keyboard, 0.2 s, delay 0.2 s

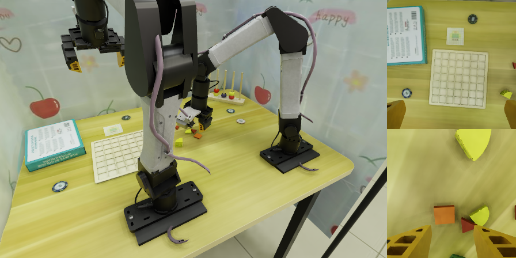R 10 427 653, -9 100 3, -84 -9 53, 40. L -250 163 552, -25 88 40, 87 2 50, 94. Camera 474, 0 56 83, 100 0 0

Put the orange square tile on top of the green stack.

R> d2 f9 l2
